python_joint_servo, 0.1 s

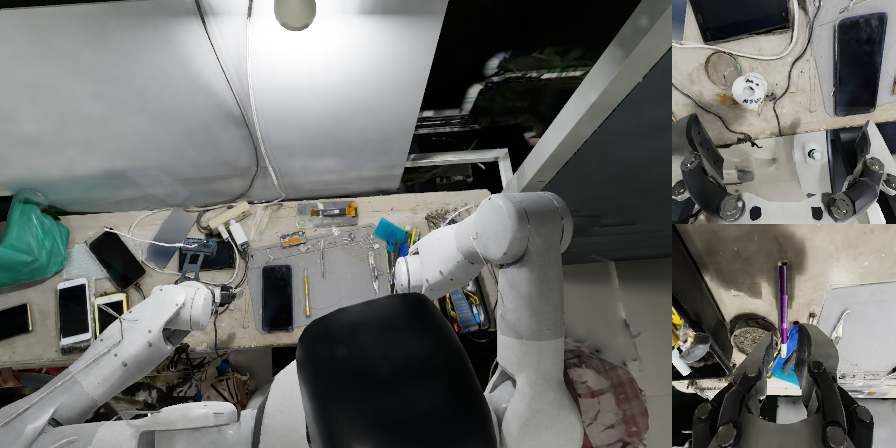R joints -157 88 106 -115 -85 -19 5, 295 -148 57, 5 0 -100, -3 100 0, 19. L joints 88 -14 -56 -130 18 36 -52, 314 298 152, 34 -5 -94, -14 -99 0, 125. Camera 33 38 1364, 32 -2 -95, -8 -100 -1
right.servo_j([-2.740, 1.542, 1.847, -2.004, -1.485, -0.328, 0.086])
right.gripper.move(0.019)
left.servo_j([1.529, -0.251, -0.981, -2.267, 0.313, 0.628, -0.912])
left.gripper.move(0.125)

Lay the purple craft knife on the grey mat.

right.servo_j([-2.835, 1.555, 1.834, -1.980, -1.477, -0.317, 0.206])
left.gripper.move(0.126)
